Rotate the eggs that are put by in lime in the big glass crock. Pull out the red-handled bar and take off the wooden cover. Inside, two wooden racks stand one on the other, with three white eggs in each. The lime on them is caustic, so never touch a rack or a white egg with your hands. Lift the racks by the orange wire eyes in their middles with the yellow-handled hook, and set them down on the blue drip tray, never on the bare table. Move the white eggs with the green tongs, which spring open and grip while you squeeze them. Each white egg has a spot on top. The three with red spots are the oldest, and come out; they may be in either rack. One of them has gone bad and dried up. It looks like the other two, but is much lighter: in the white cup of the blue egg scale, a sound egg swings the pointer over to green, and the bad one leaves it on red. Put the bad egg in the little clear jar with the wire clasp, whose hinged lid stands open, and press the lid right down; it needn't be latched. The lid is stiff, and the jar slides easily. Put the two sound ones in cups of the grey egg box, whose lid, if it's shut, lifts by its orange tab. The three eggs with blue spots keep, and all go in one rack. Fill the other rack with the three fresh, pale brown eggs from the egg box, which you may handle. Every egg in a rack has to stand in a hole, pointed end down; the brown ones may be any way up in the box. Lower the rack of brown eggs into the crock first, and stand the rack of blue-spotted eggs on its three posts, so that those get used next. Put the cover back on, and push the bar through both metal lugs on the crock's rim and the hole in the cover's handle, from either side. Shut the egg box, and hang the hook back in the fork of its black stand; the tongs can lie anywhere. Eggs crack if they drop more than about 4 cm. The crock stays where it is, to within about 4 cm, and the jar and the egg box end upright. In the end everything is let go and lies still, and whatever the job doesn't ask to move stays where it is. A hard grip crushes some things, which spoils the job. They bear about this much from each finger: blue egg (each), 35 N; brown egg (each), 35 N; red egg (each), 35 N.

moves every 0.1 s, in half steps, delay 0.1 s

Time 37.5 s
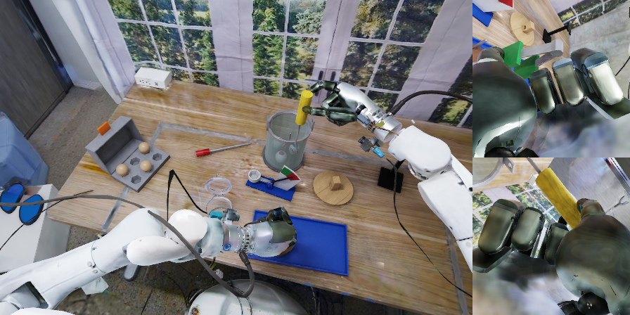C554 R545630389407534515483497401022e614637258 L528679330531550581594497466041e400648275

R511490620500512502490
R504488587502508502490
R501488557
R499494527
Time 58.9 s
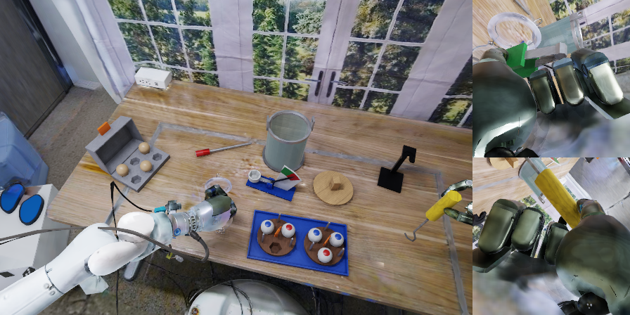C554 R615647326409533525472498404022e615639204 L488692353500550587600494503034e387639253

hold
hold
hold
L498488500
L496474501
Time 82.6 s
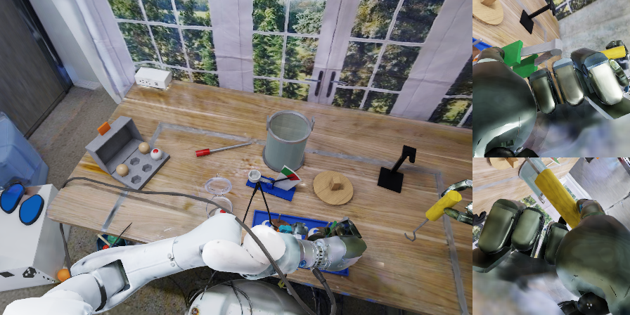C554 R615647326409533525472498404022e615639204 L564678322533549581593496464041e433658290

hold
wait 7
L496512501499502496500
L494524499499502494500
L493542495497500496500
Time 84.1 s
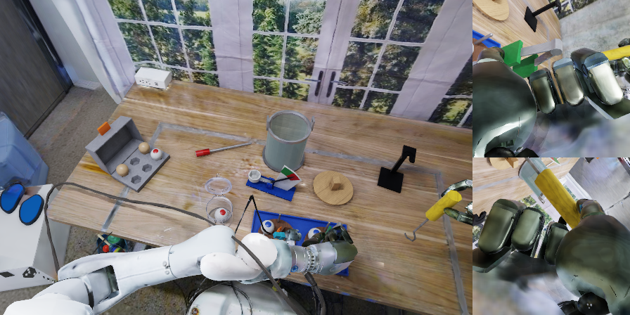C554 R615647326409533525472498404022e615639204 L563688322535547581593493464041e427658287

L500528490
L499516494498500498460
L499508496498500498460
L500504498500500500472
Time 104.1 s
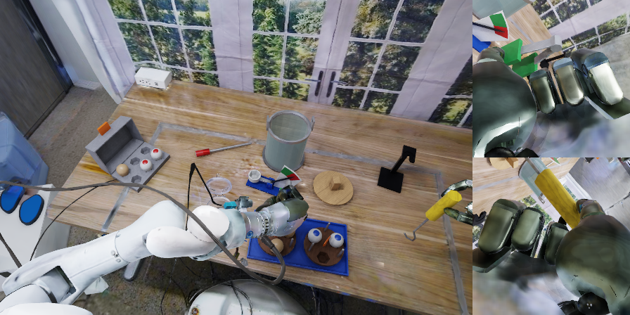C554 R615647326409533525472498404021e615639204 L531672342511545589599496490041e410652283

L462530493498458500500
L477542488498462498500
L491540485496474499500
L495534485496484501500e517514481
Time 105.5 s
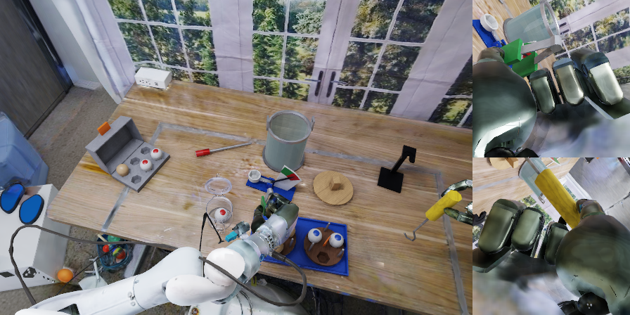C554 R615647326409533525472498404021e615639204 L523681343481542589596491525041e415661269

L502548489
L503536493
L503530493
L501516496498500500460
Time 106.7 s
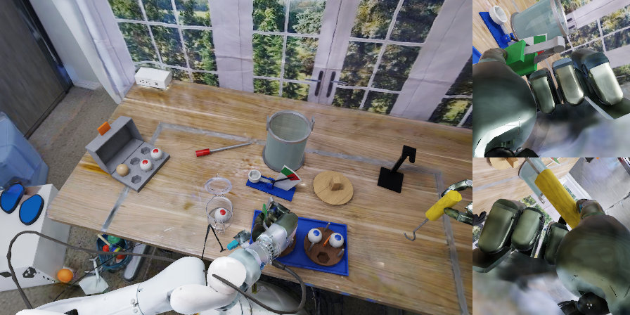C554 R615647326409533525472498404021e615639204 L524689341481542589597492524032e414661266

L501488504
L500496500
L502496500
L502496500
L502496500
L500496500
L500496500
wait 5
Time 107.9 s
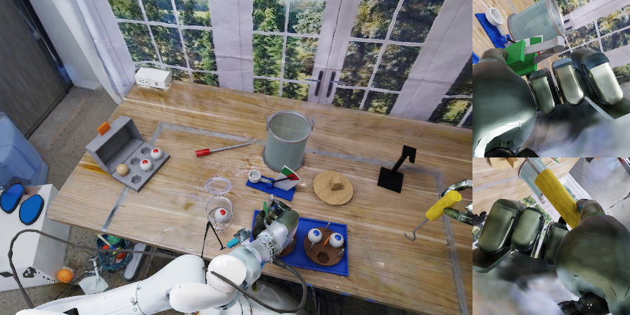C554 R615647326409533525472498404021e615639204 L524686342481542589597492524032e414661267

hold
L500484500
L500470500
L503428504500506498490
L503398504502510498490
L519384503506514497490
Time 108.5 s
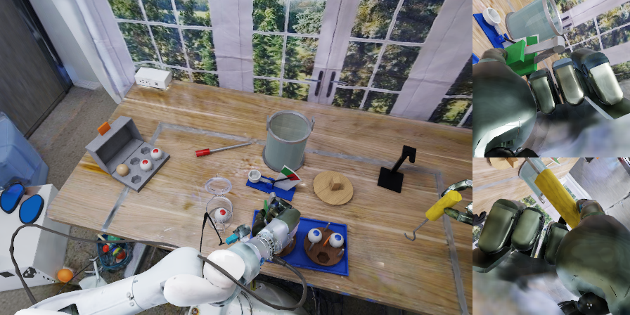C554 R615647326409533525472498404021e615639204 L524682340483544588597493522032e415661269

L535398491504518497490
L572436472504520497490
L598468459506520499490
L618498435500526500490e580510534
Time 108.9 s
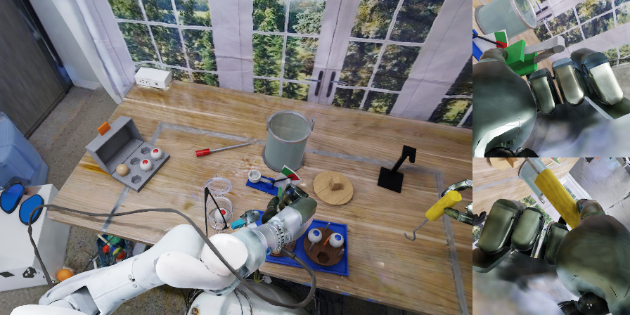C554 R615647326409533525472498404021e615639204 L534663337495542591599491509032e424661278

L619504430498526500490e579506532
L610512438500524500490
L605522441500524500490
L567562459498524502490
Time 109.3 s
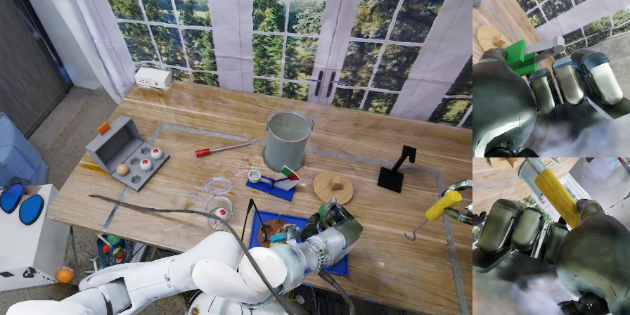C554 R615647326409533525472498404021e615639204 L554663326509541591599491494032e437663283

L532590478498522502490
L503588495499514504490
L499562494498510502490
L500528498
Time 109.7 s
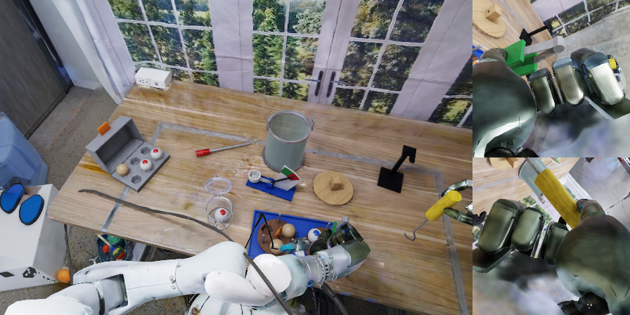C554 R615647326409533525472498404021e615639204 L563677321523542588597491479032e433661285

L498514500
hold
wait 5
L500512498501498504490
L500522498501498508490
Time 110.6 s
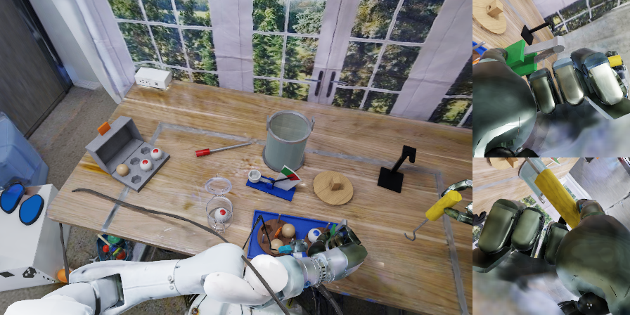C554 R615647326409533525472498404021e615639204 L563680321523542588597492478032e431661285

L501534494499500506490
L501542496
L499544496
L497544494
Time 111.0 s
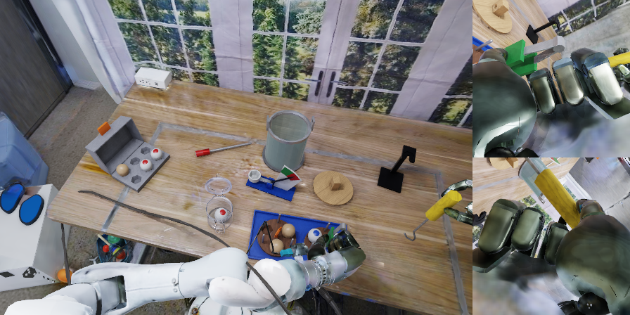C554 R615647326409533525472498404021e615639204 L563685321522542588598494479032e432661284

L499532494
L499524496
L499514496498500502514
L497508496498500502514
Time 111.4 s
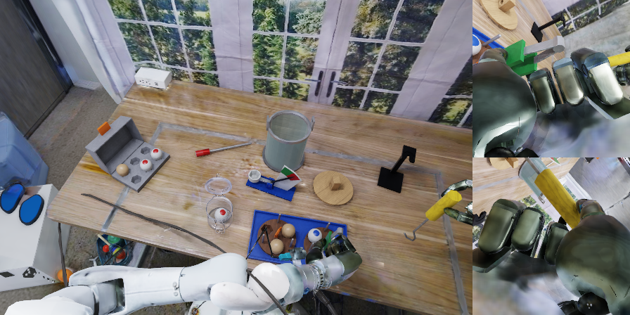C554 R615647326409533525472498404021e615639204 L563691320521542588598495479032e431661283

L499504496500500502512
hold
hold
hold
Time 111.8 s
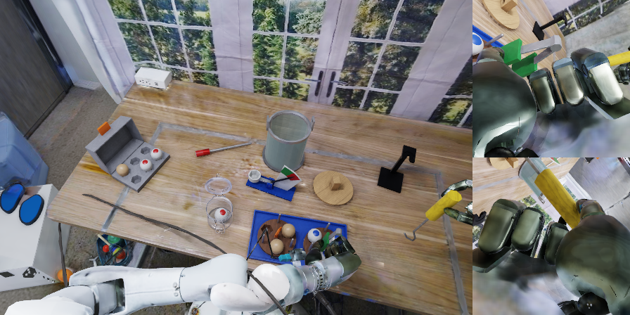C554 R615647326409533525472498404021e615639204 L563692320521542588598496479041e431661283

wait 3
L498486500
L496474503
L499432504
L501400506
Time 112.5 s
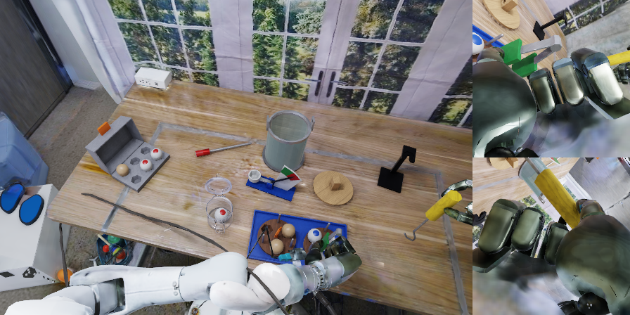C554 R615647326409533525472498404021e615639204 L562689319520544588598497479041e432661284

L506378509
L504376511
L495386515
L489394518503496495500
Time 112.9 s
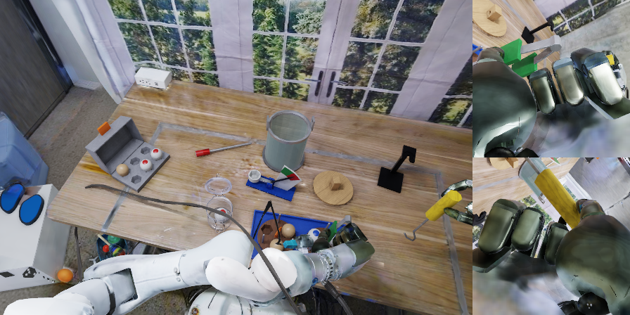C554 R615647326409533525472498404021e615639204 L562669319521544587598497478041e439660288

L467418529503494495500e507478537
L451436534501494496500e474470544
L426462549504492499500
L414476551504492499500
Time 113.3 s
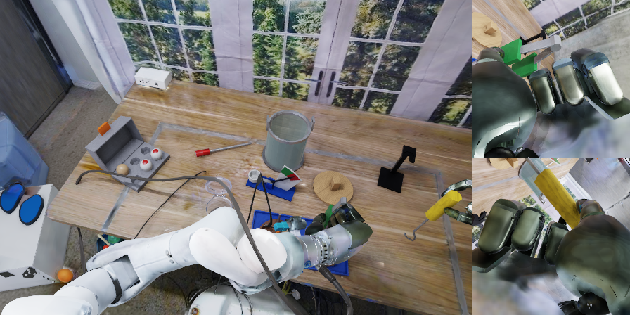C554 R615647326409533525472498404021e615639204 L556656322520545587598496480041e441658293

L404492551502492500500
L403494549502492500500e384462490
L399496548502492500500e381452482
L401494547502492500500
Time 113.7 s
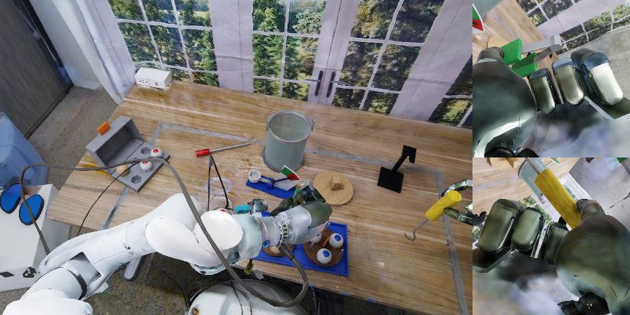C554 R615647326409533525472498404021e615639204 L536654333515543589599495485041e419651292

L399496548502492500500
L401496547502492500500
L399498548500490502500
L399498548500490502500
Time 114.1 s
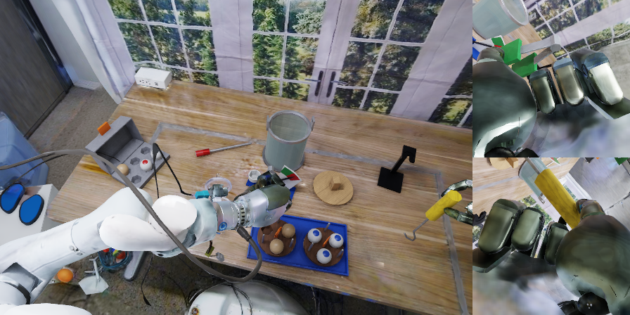C554 R615647326409533525472498404021e615639204 L517654341512543589599495490041e397639283

L399498548502492502500
L395502548502490502500
L397504546500490502500
L397506546498492502500
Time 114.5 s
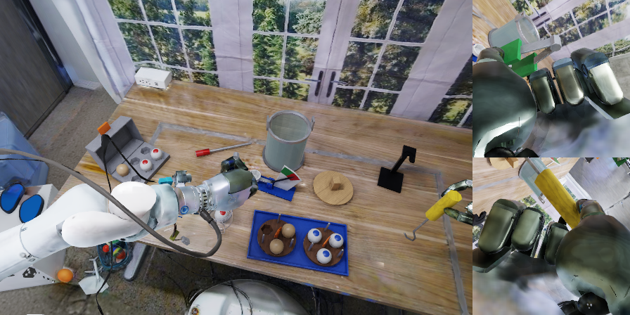C554 R615647326409533525472498404021e615639204 L498653351507542590600495494041e383626269

L395504548498490500500
L395500548498490500500
L399500546500490500500
L399498548500490500500
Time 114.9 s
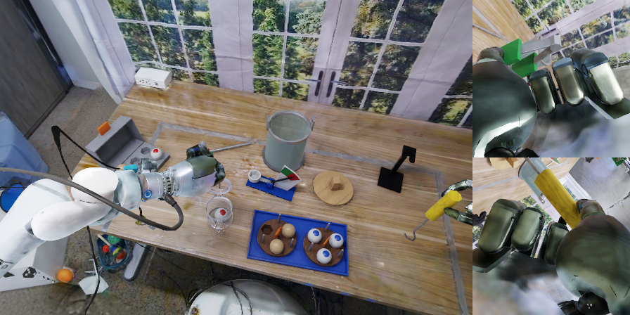C554 R615647326409533525472498404021e615639204 L479654360503543590600496499041e381627257

L400500543500492500500
L399498548500492500500
L401498545500490498500
L401496547500490500500
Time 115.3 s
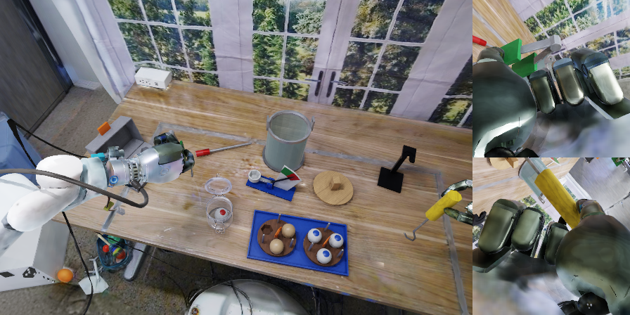C554 R615647326409533525472498404021e615639204 L459654369498543590600496504041e380628251

L403498545500492500500e493484495
L401496547500492500500
L401498547500492500500
L401498547500492500500
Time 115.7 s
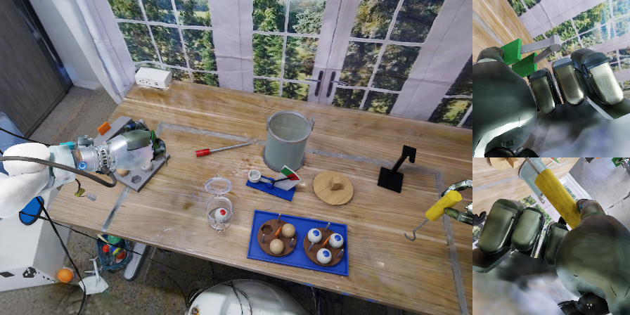C554 R615647326409533525472498404021e615639204 L440654378493543590599495510041e380626250

L403496547500492500500
L403492549502494500500
L405492549502494500500
L405498547500492500500
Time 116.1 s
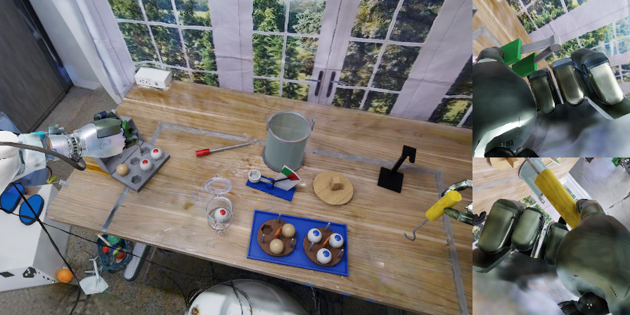C554 R615647326409533525472498404021e615639204 L420654387489544589599495514041e379623253

L420514540500490500500
L433528533502490500500
L461558520500492500500
L476574513500490500500e504510501
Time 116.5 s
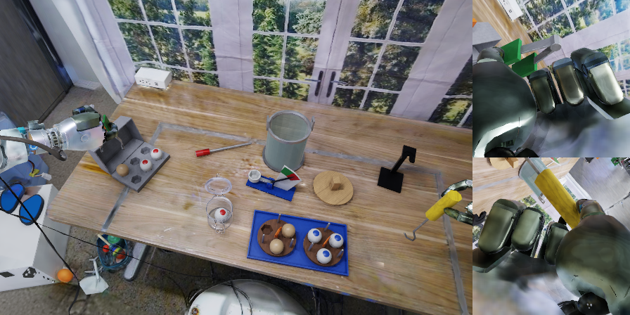C554 R615647326409533525472498404021e615639204 L406657393484543589598495520041e379622256

L493588503498490500500e505516495
L499598496498490500500
L505576495498492498500
L506546499
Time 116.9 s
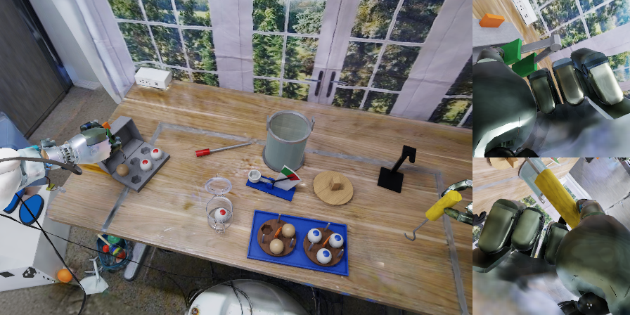C554 R615647326409533525472498404021e615639204 L402676395476543587596496528041e380626256

L503510504
hold
L500496502
L500496502
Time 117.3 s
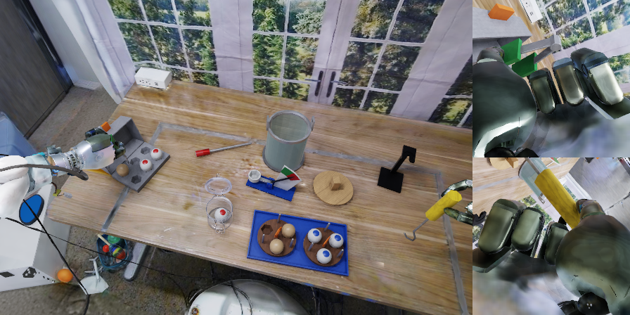C554 R615647326409533525472498404021e615639204 L403680395476544587596495529041e381628256

L500496502
L500496502
L500496502
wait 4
L498512500506500497500
L498524500509500494500
L499548494505498493500
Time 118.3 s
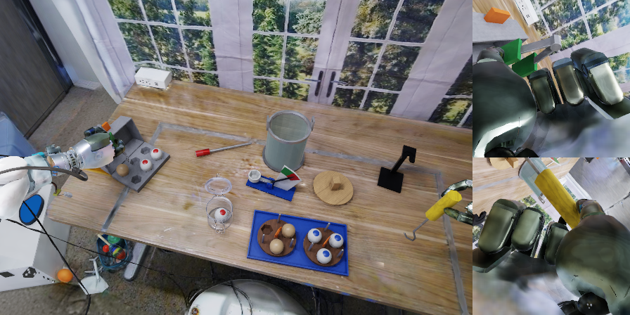C554 R615647326409533525472498404021e615639204 L403679396476541588595493529041e382629255

L501554496503498495500
L506548497
L507542497
L508530499
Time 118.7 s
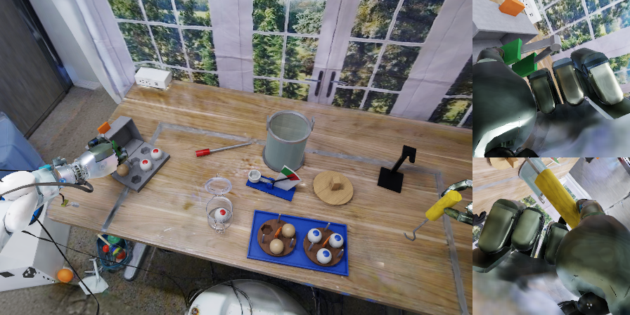C554 R615647326409533525472498404021e615639204 L403688395476539589595490530041e384634255

L506524497
L504512497500502500460
L502506498500502500460
L500502500500500500472
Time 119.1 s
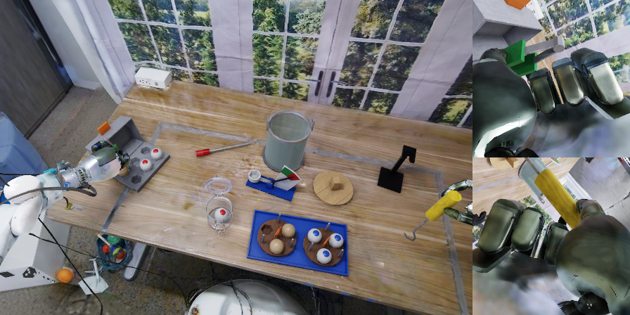C554 R615647326409533525472498404021e615639204 L403692395477539589595490529031e385636255

L500500500500500500472
L502492500500500500472
L502482500
L502474500
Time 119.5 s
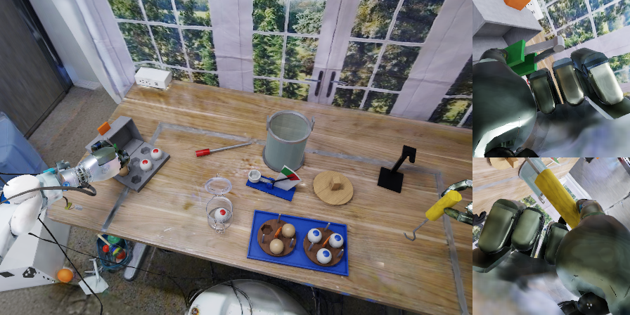C554 R615647326409533525472498404021e615639204 L403691395477539589595490529031e385636255

L500474498
L502486498
L502496498
hold
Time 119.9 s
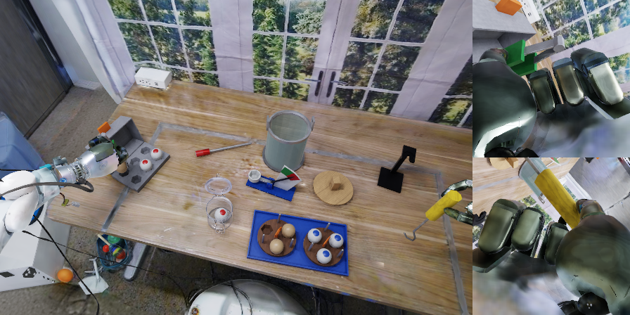C554 R615647326409533525472498404021e615639204 L403687395477539589595490529031e384634254

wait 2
L502484500
L502468500
L510448488
L517440474
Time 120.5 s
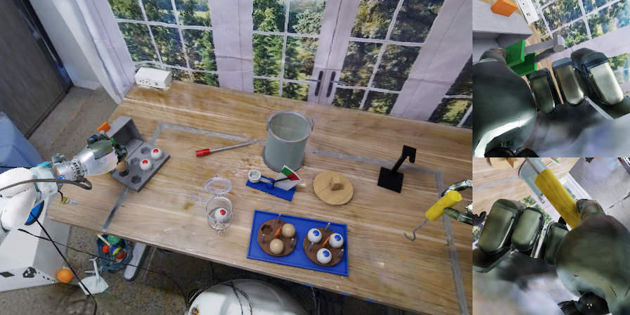C554 R615647326409533525472498404021e615639204 L404683394477539589595490529031e383633253

L534450453
L543462437
L549472427
L547470428498502500490
